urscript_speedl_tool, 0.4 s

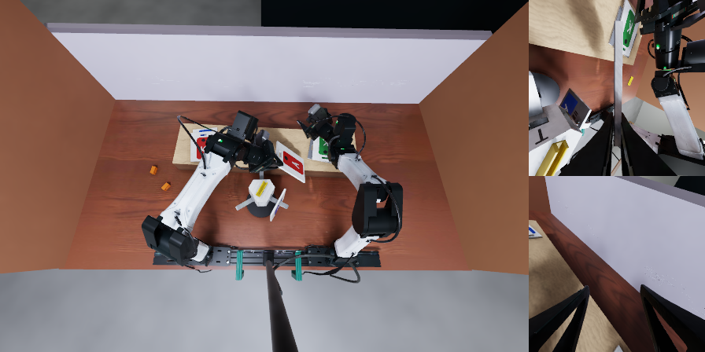R 176 684 500, -57 23 79, 71 -34 61, 69. L 56 628 273, 75 66 3, 64 -75 18, 7. Camera 896, 1 94 34, 100 -1 0

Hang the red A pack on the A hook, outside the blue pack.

speedl(in_tool([-0.047, 0.048, 0.031, -0.11, -0.32, 0.36]), a=5) # right
rq_move(74) # right
speedl(in_tool([-0.106, 0.002, 0.068, 0.35, -0.02, 0.30]), a=5) # left
rq_move(255) # left
